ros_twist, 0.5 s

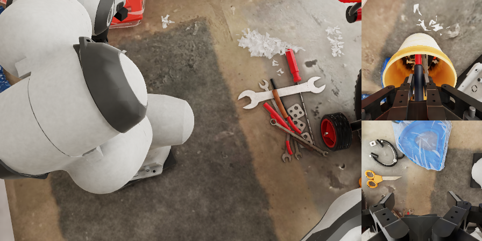R 326 -211 320, -1 -2 -100, -100 0 1, 85. L -38 486 153, -29 -15 -95, 49 -87 -1, 16. Camera 16 -5 1072, 10 23 -97, 92 -40 0

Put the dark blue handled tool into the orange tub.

right_twist: {linear: {x: 0.000, y: 0.000, z: 0.000}, angular: {x: 0.00, y: 0.00, z: 0.00}}
right_gripper: {position: 0.085}
left_twist: {linear: {x: 0.001, y: 0.000, z: -0.027}, angular: {x: 0.00, y: 0.00, z: 0.00}}
left_gripper: {position: 0.000}
